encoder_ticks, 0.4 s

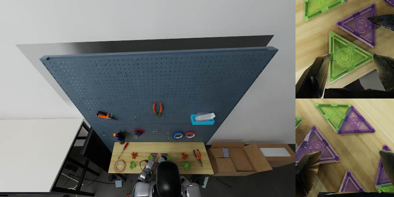R joints -25 -8 38 32 -6 10 7, 259 17 22, 53 55 -64, 80 -57 17, 81. L joints -2 18 -18 -5 -11 47 -7, 191 99 26, 40 -28 -88, -45 -89 7, 59. Camera -51 79 1237, 69 5 -73, 3 -100 -4
1769,1956,2482,2410,1981,2164,2127,81,2029,2254,1845,1989,1922,2585,1972,59

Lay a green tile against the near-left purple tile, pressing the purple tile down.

1769,1957,2482,2411,1980,2164,2127,81,2025,2249,1837,1991,1923,2582,1974,53
